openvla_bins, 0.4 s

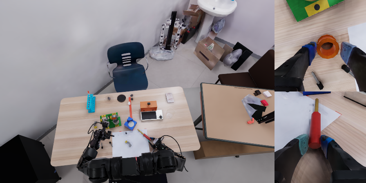R 101 393 1197, -71 -36 61, 65 -67 36, 18. L -253 354 1213, 8 26 96, 98 15 -12, 37. Camera 1251, -2 -50 -87

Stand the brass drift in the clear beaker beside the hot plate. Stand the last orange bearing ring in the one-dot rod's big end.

131 114 107 128 133 127 0 127 116 104 128 127 127 0
